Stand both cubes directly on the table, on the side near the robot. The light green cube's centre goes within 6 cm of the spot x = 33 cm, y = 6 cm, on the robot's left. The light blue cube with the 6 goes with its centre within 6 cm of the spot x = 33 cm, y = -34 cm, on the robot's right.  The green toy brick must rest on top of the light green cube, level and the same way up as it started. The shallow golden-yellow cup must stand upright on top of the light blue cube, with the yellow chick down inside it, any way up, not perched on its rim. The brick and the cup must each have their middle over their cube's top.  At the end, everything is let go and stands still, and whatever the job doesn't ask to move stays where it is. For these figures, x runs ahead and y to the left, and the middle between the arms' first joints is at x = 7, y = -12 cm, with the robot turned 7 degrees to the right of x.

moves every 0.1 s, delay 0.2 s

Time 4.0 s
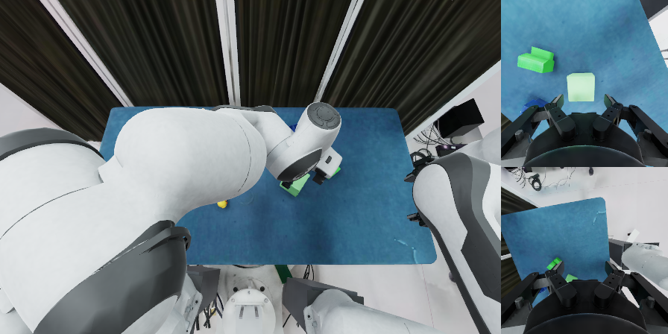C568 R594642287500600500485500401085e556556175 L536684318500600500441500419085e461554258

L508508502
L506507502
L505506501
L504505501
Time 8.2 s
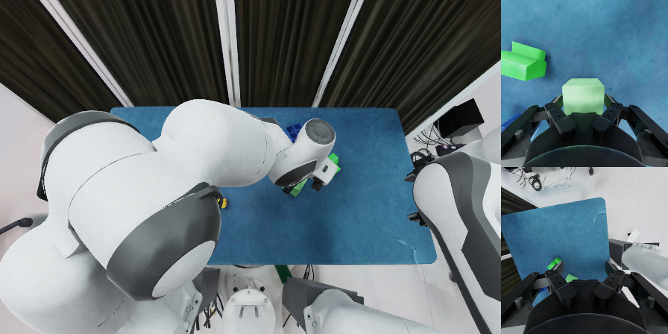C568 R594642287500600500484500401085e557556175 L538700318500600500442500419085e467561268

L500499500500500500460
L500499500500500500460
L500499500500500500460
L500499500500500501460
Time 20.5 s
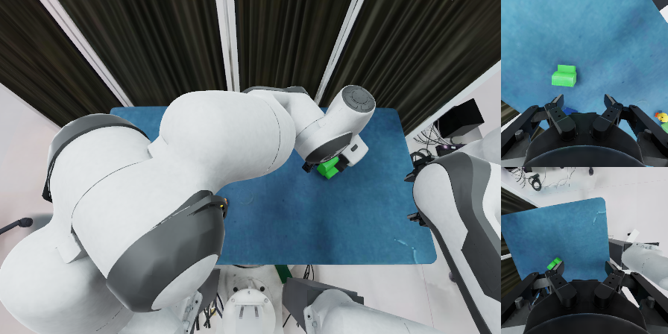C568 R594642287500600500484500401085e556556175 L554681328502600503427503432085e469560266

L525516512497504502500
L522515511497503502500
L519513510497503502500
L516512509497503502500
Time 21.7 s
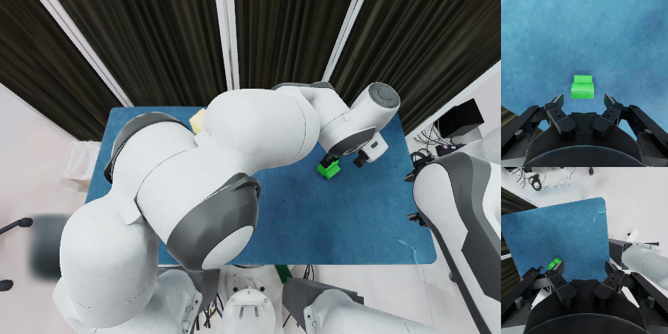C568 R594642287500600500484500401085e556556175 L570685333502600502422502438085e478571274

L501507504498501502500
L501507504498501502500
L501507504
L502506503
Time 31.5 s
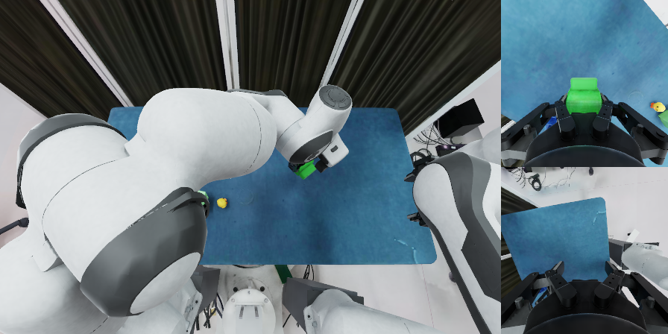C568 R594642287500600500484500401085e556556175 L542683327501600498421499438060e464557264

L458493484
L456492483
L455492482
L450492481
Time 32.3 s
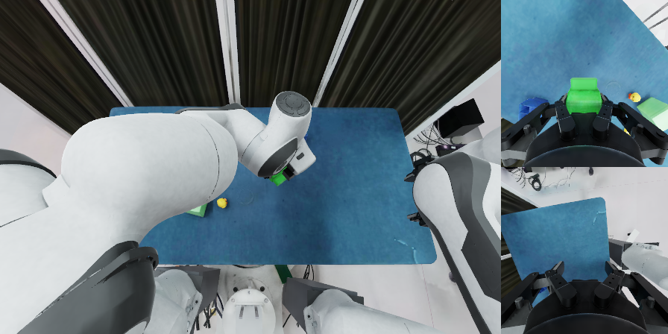C568 R594642287500600500484500401085e556556175 L520680321501600498421499439060e455550250

L458494486
L456494486
L455494485
L449494483
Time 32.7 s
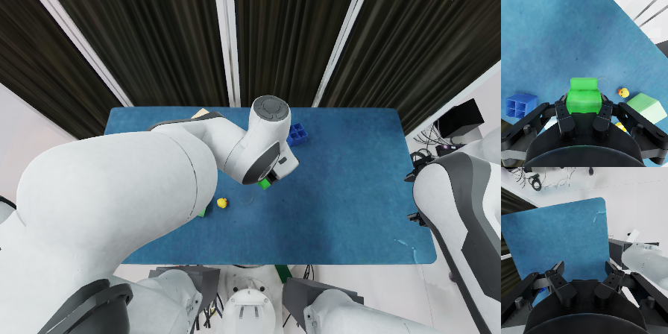C568 R594642287500600500484500401085e556556175 L509679317500600498421499439060e451547243

L459495487
L457494486
L456494485
L451495483
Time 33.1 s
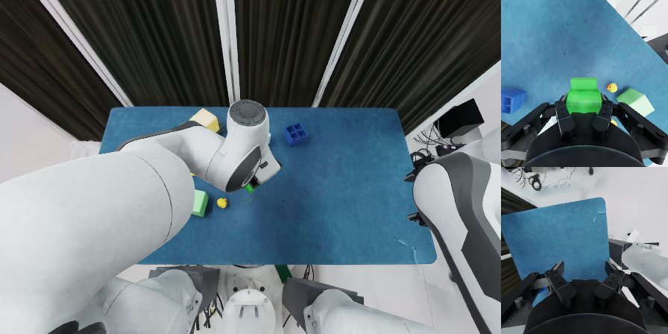C568 R594642287500600500484500401085e556556175 L499679315500600498421499439060e448546236

L460495486
L459495485
L457495484
L452496482
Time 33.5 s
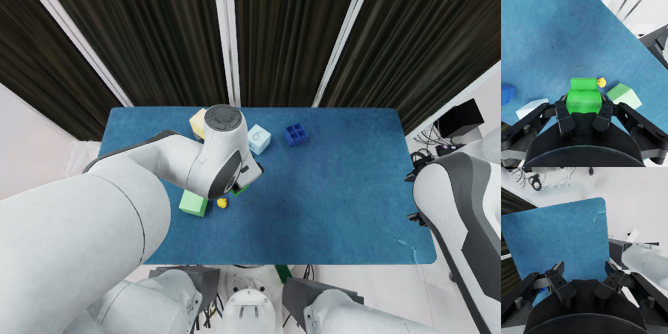C568 R594642287500600500484500401085e556556175 L486678312500600498421499439060e444546227

L461497484
L459497483
L458497481
L452498480
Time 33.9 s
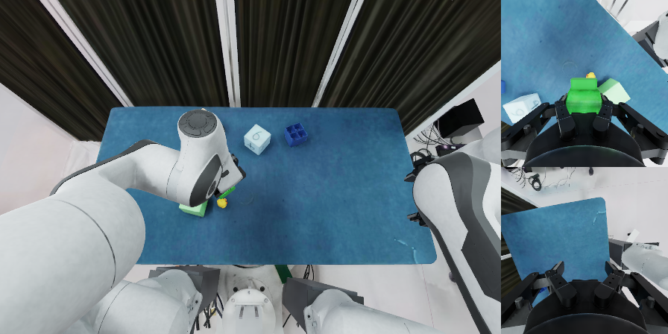C568 R594642287500600500484500401085e556556175 L475677309501600499421500438060e441546220

L461498482
L460500482
L463502483
L464504483
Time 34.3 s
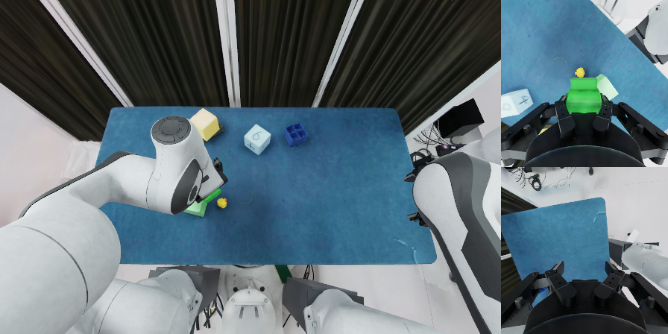C568 R594642287500600500484500401085e556556175 L465677306502600500422501438060e438547213

L466505484
L471505486
L480507489
L488509491
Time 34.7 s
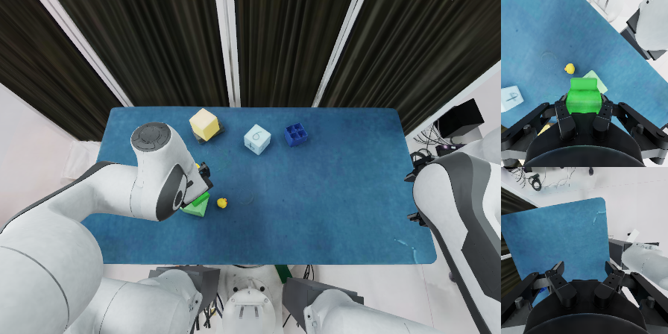C568 R594642287500600500484500401085e556556175 L456679303501600500422501438060e437548209

L493511493
L495512495
L495512496
L496513497499501502490
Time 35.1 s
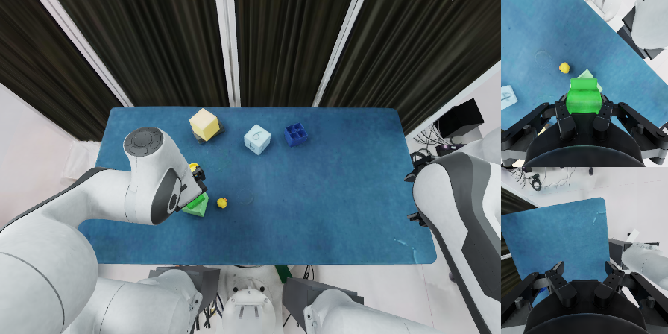C568 R594642287500600500484500401085e556556175 L453680302501600500422501438060e437548208

L496514497
L496512498
L497510498
L497507498
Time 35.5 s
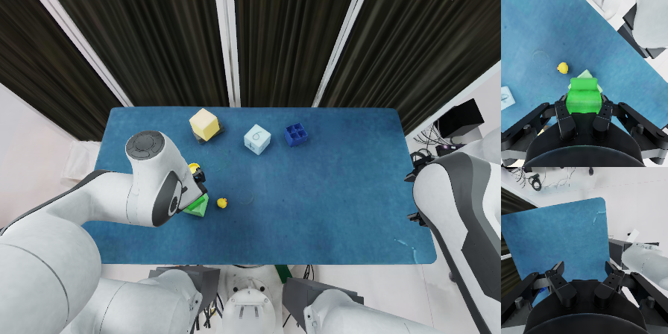C568 R594642287500600500484500401085e556556175 L453682301501600500421500438060e438548210

L497505498
L497504498
L497504499
L497503498
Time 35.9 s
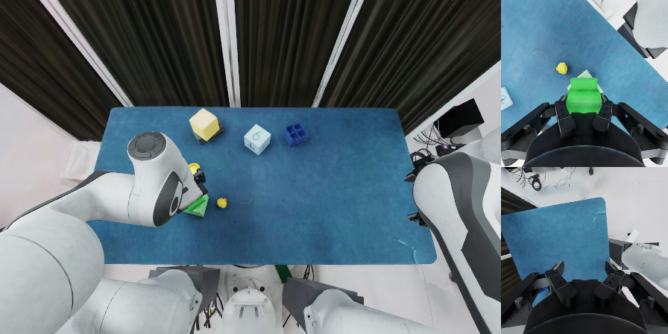C568 R594642287500600500484500401085e556556175 L452684301501600499421500438060e438547212

L498503498
L498502499
hold
hold
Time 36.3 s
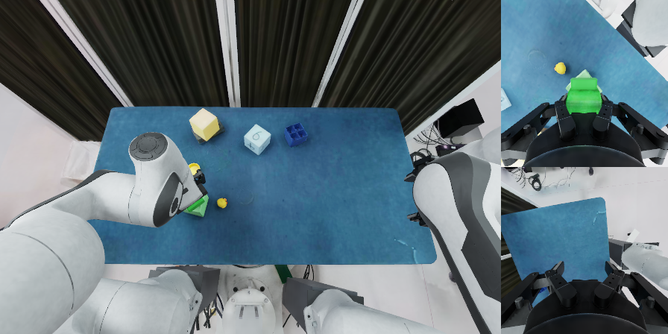C568 R594642287500600500484500401085e556556175 L452684301500600499420499439060e438547213

hold
hold
hold
R489505509500502500500 L501499500500500500525
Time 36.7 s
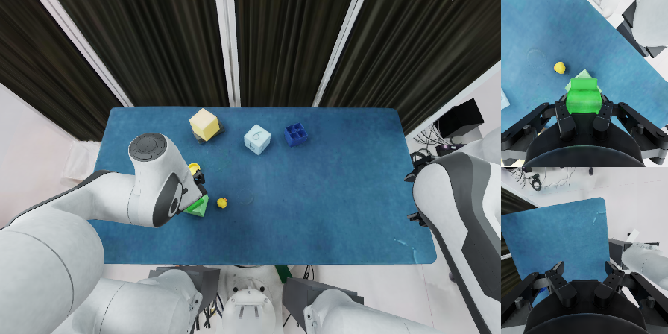C568 R594642287500600500484500401085e556556175 L452685301499600499421499439060e438547213

R478510518500504500500 L501499500500500500525
R468515527500506500500 L501499500500500500525
R470515526499505500500 L501499500500500500519
R468517529499506501500 L501499500500500500510
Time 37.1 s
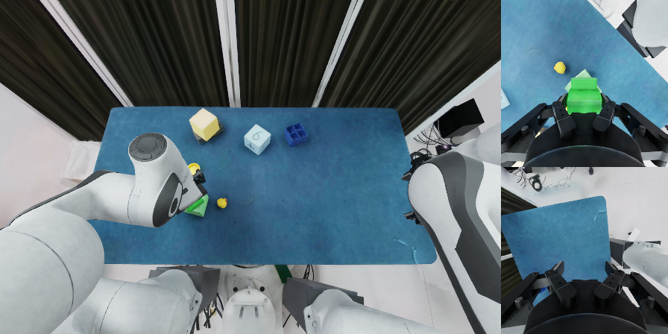C568 R593642288500600500484500401085e556556175 L452685301499600499421499438066e438547213

R467518531499506501500
R464519534499507502500
R469516530499506501500
R468515531499506501500 L501484500
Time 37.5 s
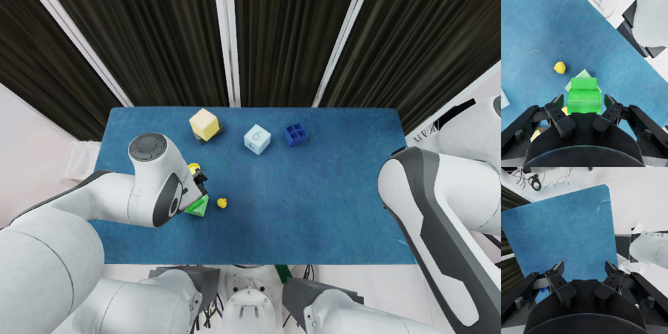C568 R584646294501600501479501402085e557554180 L452685301499600499421499438085e438547213

R467515534499507501500 L501469500501500499500
R463515537499507502500 L501455499
R468513533498506502500 L501456499
R467515534498506502500 L490458495
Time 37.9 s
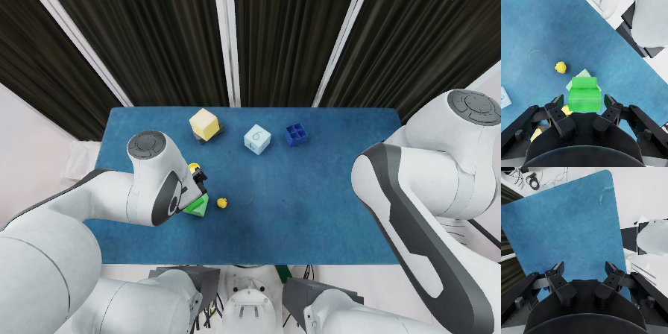C568 R574651302502600502473502404085e558550188 L452682301499600499421499438085e437548210

R465516536498507502500 L480463492
R461518539498507502500 L471465489
R466516534498506502500 L472472491
R465517535498506502500 L467475490
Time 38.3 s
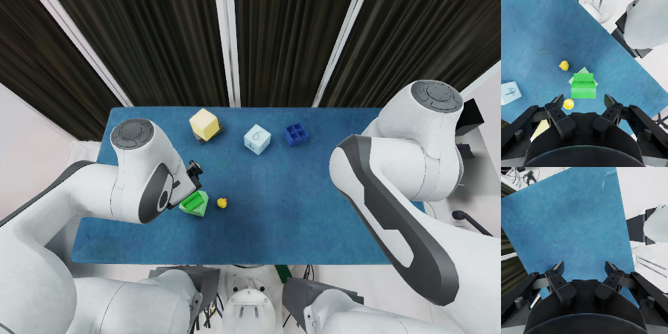C568 R567654308501600501469502405085e558548196 L450672302500600500422500438085e435552198

R464518536499507502500 L464477490
R461519538499507502500 L459477488
R465517533498506502500 L465481490
R464518534498506502500 L464481490
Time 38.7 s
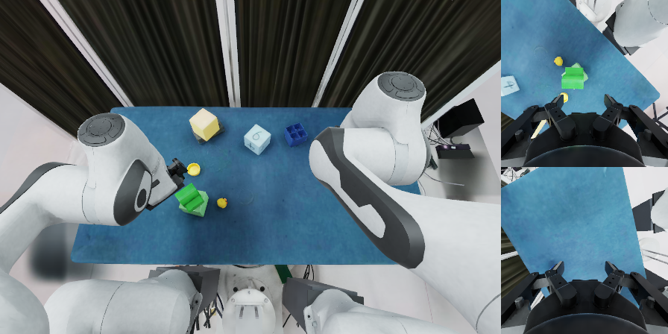C568 R557658317501600501463502407085e559546207 L440664300500600500422500437085e435557188

R463519536498507502500 L463481489499503499500
R460520539499507501500 L458480488499503499500
R466519534499506501500 L465483489
R465520535499506501500 L464483489
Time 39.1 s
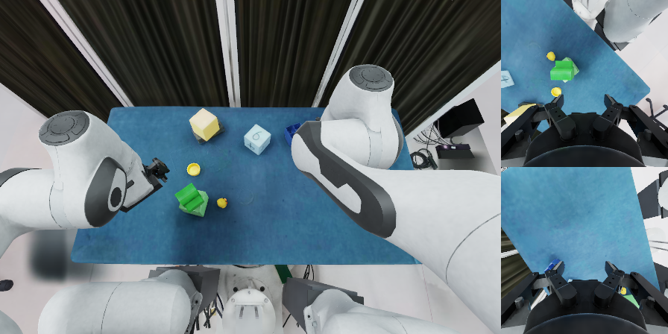C568 R548662324501600501458501409085e559546217 L430659298499600501422500437085e437560183

R465521536498506500500 L463483488
R463523538499506500500 L458482487
R468520534499505500500 L465484489
R466522535499506500500 L477489491
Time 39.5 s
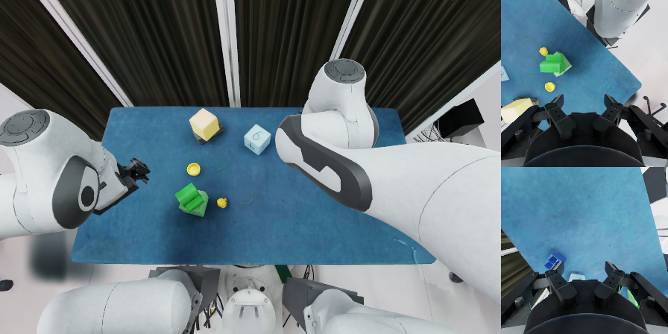C568 R539666331500600501453501412085e558547227 L419655296499600501422500437085e439562181

R465523536499506500500 L489493493499503499500
R462525539499507500500 L496496494498503499500
R467523534499505500500 L498497494498503499500
R466525535499506500500 L498497495498503499500
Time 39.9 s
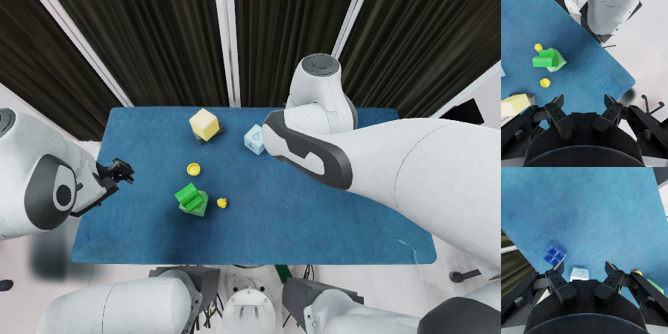C568 R531670338500600501448501414085e558549238 L412653295500600502422501437085e441562180

R465526536499506500500 L498497495
R463527537499507499500 L498497496
R467525534499506499500 L498498497
R471526531499505499500 L499499498
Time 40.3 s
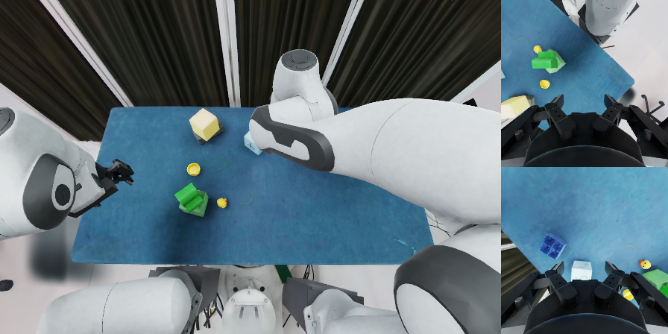C568 R522675345499600501444500417085e557553248 L412652294500600500421500438085e441562180

R476525528499505499500
R481523525499504499500 Le495502497
R484522522499504499500 Le495502497
R487520520499503499500 L502500501
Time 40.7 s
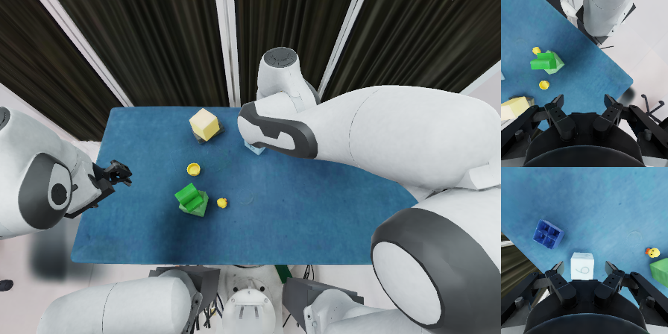C568 R514679351499600501441500419085e556557256 L411652293500600499421500439085e441562180

R489518518499503498500 L502500501
R490516516500503498500 L503500501
R491515515500502498500 L502500501
R491515514500502498500
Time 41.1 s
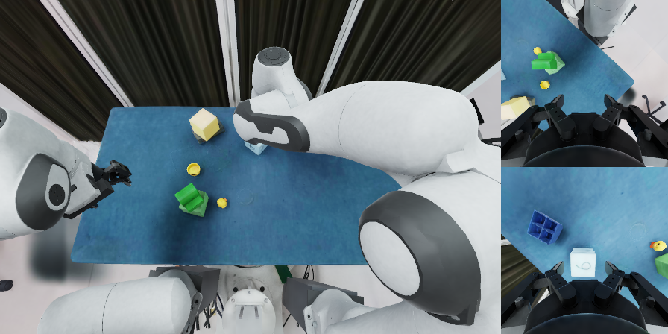C568 R510683355498600500438499421085e554561261 L411652293501600500421501439085e441563180

R492515514500502498500
R493514513500502498500
R495513511
R497511509
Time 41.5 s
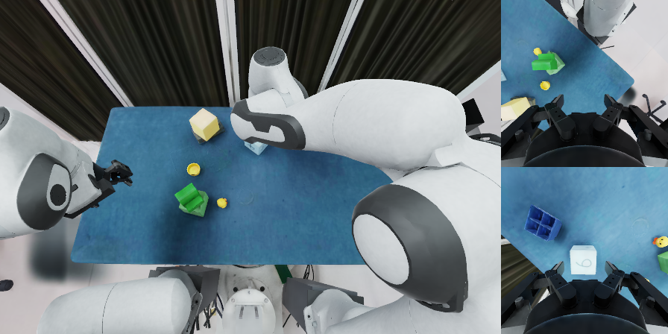C568 R508684356498600500437499422085e554562263 L412652294501600500420500440085e440563179

R498510508
R498510508
R498510508
R498509507
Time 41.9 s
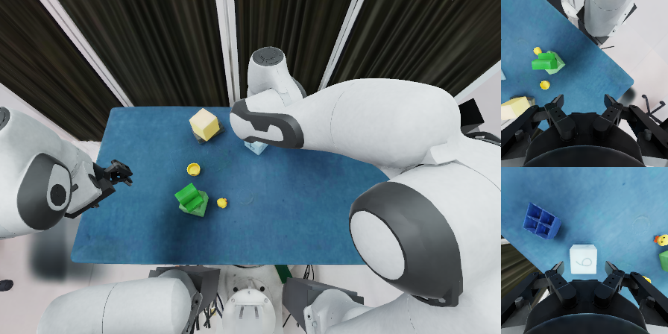C568 R508685357498600500437499422085e553563264 L412652293501600500421500439085e440563179

R498507505
R499504503
hold
R501498500
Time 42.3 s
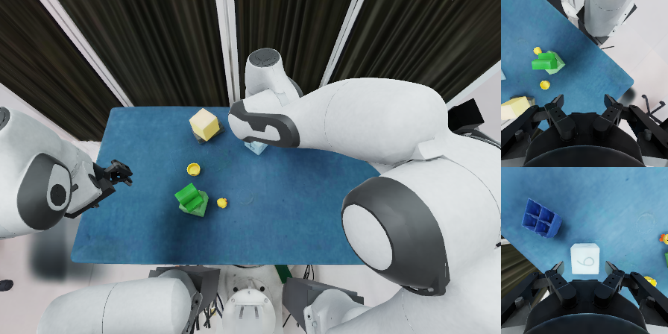C568 R507688359500600500436500423085e552565266 L412652293501600500421500439085e440563179

R501497498
R501497497
R501498497
R501498497
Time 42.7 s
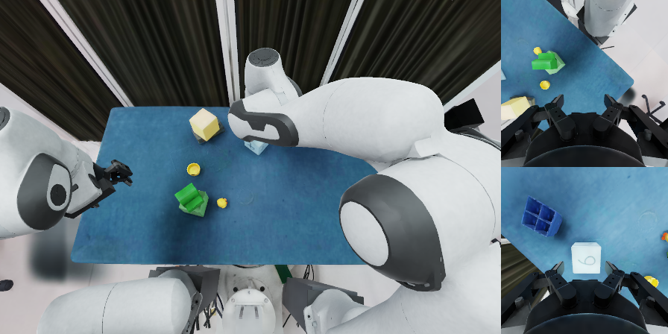C568 R507688360500600500436500423085e552565267 L412652294501600500421500439085e440563179

R501498497
R501498497
R501498497
R500504496499499499500
R499511495
R498518495
R498524497
R499527499
R499527501
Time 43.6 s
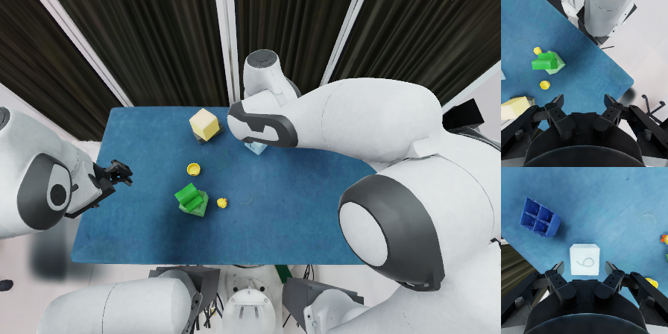C568 R507689358501600499437500422085e551566267 L412652294501600500421500439085e440563179

R499524504
R498521505
R497518505502499502500
R497517505503499502500
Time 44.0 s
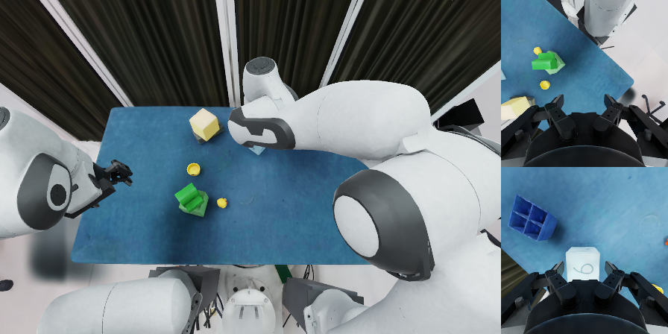C568 R507695357502600497437499422085e551568269 L412652294501600500421500439085e440563179

R497517506503500502500
R497515505503500502500
R498513505
R498510504
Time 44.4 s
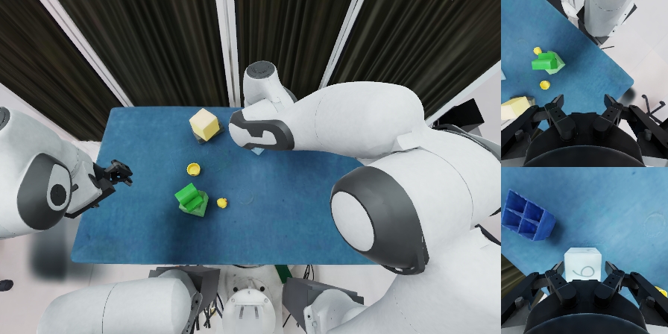C568 R507698357502600498437499422085e551569271 L412652294501600500421500439085e440563179

R498508504
R497507504
R497507504
R498507503
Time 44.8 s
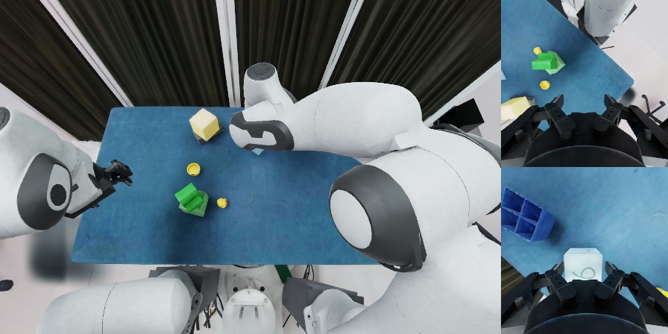C568 R507699357501600498437499422085e551570271 L412652294501600500421500439085e440563179

R499506502
R500503501
hold
hold
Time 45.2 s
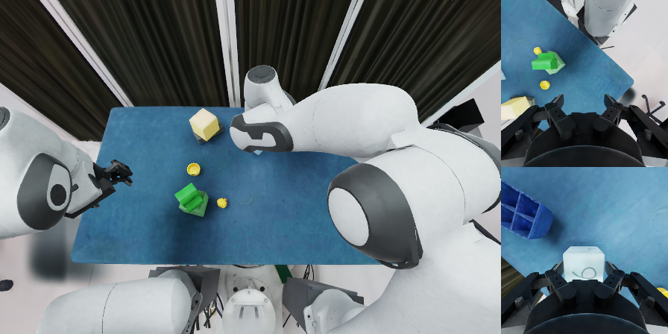C568 R507701358500600500437500422085e550570272 L412652294501600500421500439085e440563179

hold
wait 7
R500498500499500500460
R500498500499500500460
R500498500499500500460
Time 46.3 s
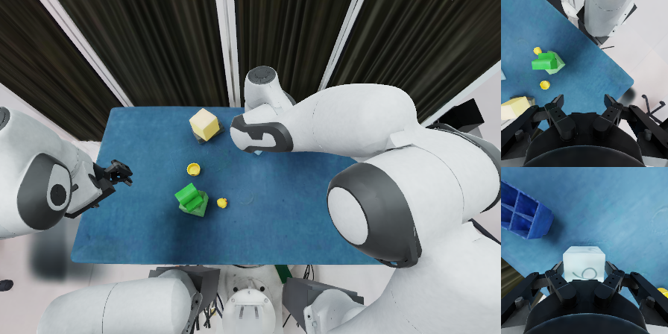C568 R507701358500600500437500422083e550571272 L412652294501600500421500439085e440563179

R500499499499500500460
R500500499499500500460
R500500499499500500460
R500476499499500500460
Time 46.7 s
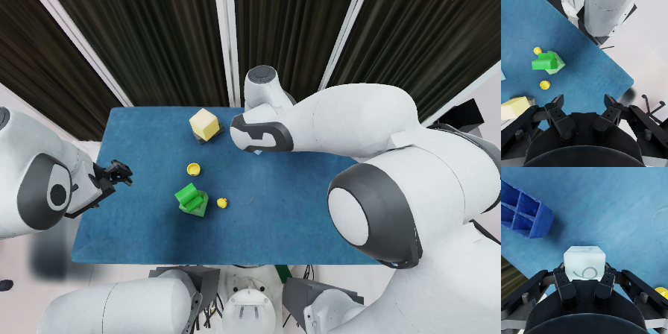C568 R507700359500600500437500422065e550570272 L412652294501600500421500439085e440563179

R500452499
R500453499
R499463498
R499481495
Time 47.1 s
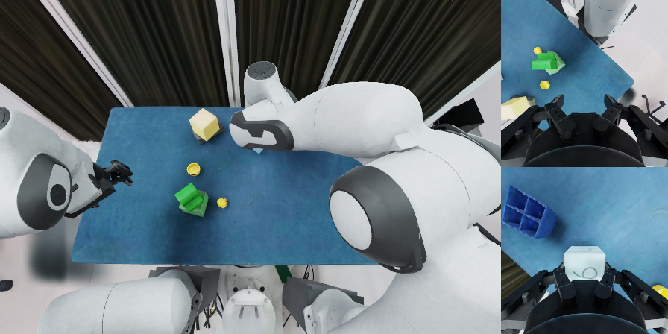C568 R507695359501600500437501422065e551569270 L412652294501600500421500439085e440563179

R499496494
R499504494
R500504495
R500502497
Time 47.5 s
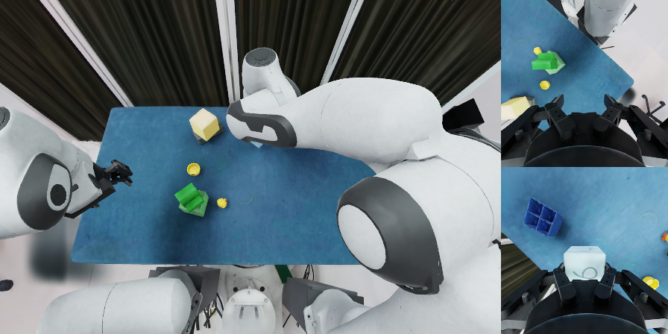C568 R507687359501600501437501423065e551565267 L412652294501600500421500439085e440563179

hold
hold
R498499501
R499499502
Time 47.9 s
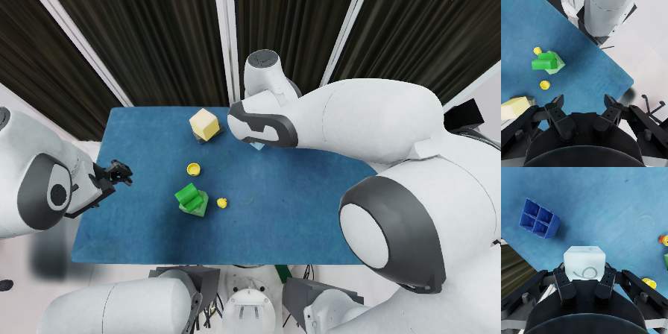C568 R507688358500600499437499422065e552565267 L412652294500600500421500439085e440563179

R499500502
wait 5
R509498490
R517497478
R526496466
R525494466
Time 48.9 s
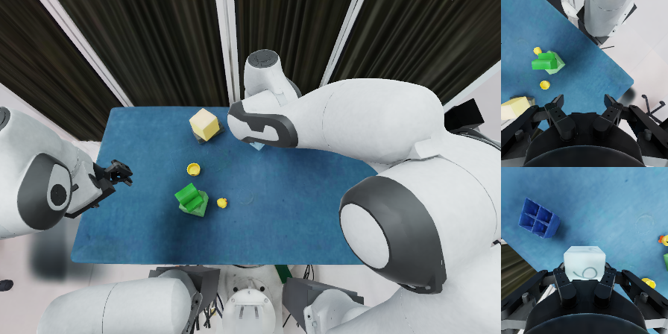C568 R507688358500600499437499422065e552565266 L412652294500600500421500439085e440563179

R528493461
R528493458
R531494453
R526495460
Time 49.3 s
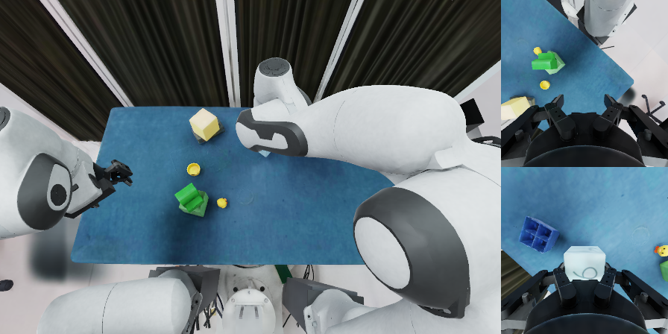C568 R514688350500600498437499422065e554561261 L412652294500600500421500439085e440563179

R527496458
R528496457
R530497454
R525496461
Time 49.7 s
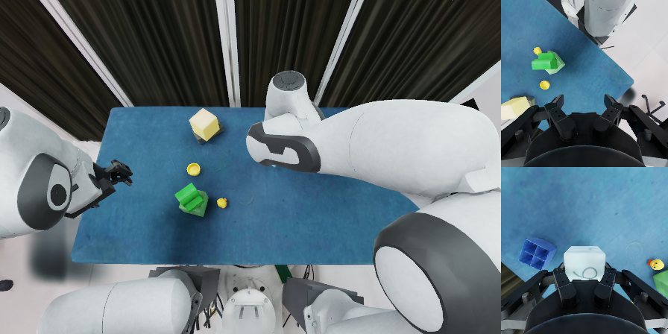C568 R520688342500600498437498422065e556556254 L412652294500600500421500439085e440563179

R526496460
R527496459
R530498455
R526498462
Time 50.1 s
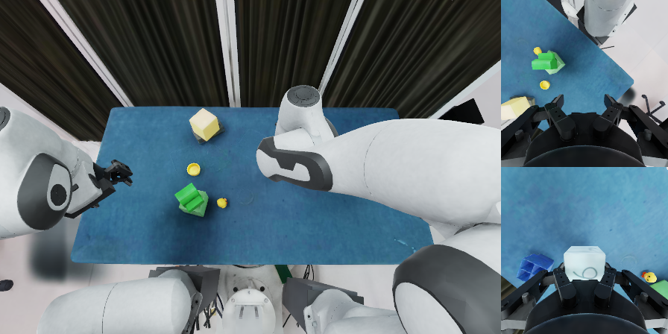C568 R528689331500600498437498422065e557552246 L412652294500600500421500439085e440563179

R527498461
R528498460
R531499457
R527498463
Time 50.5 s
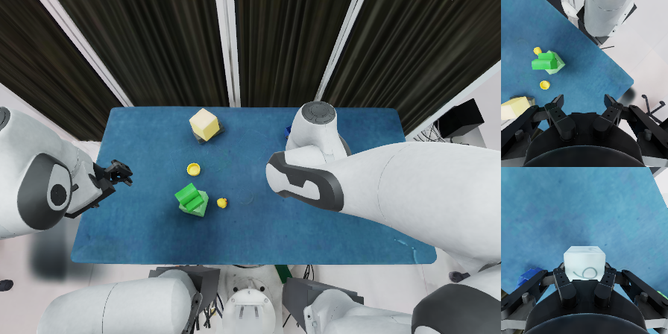C568 R535689321499600498437498422065e558549238 L412652294500600500421500439085e440563179

R529499462
R529499461503500499490
R532501458
R527500464
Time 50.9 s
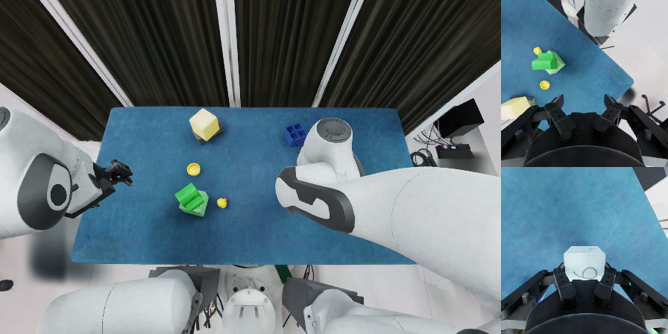C568 R542690311499600498437498422065e559547230 L412652294500600500421500439085e440563179

R527503465
R524505468
R523507469
R521508472
